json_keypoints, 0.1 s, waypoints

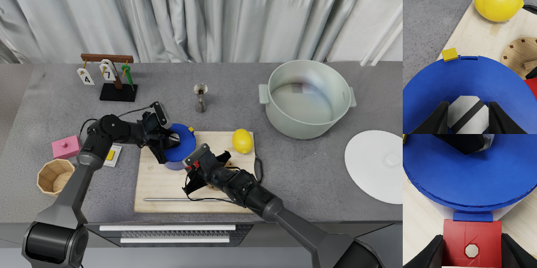R 326 26 95, 52 50 -69, 68 -73 -1, 44. L 394 87 134, 27 -64 -72, -93 -37 -1, 28. Camera 3 -2 870, 48 1 -87, 0 -100 -1
{"right": {"points": [263.4, -33.9, 177.2, 304.4, 49.7, 95.0, 348.0, 3.1, 94.1]}, "left": {"points": [361.7, 163.8, 220.8, 371.3, 78.0, 134.1, 415.9, 95.9, 134.6]}}

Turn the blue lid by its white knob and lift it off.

{"right": {"points": [254.5, -19.9, 172.9, 308.8, 59.7, 96.0, 343.8, 15.3, 95.5]}, "left": {"points": [362.3, 166.3, 219.1, 375.7, 81.3, 132.8, 414.3, 97.4, 133.2]}}
